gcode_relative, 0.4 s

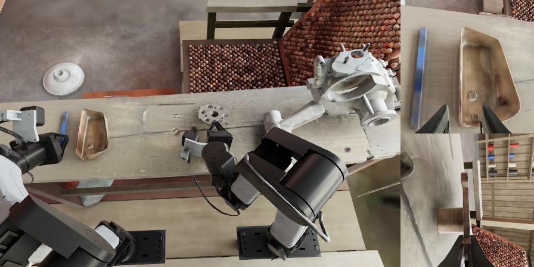R 320 -51 45, 95 2 -30, 30 -8 95, 5. L 258 357 115, 67 -14 -73, 2 -98 20, 27. Camera -6 17 715, 41 -3 -91, -4 -100 2

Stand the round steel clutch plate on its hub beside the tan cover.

T1 G91 G1 X-1.0 Y-0.9 Z41.2 A-0.3 B-0.2 C0.0 S0.0
T2 G91 G1 X0.0 Y0.0 Z0.0 A0.0 B0.0 C0.0 S27.8
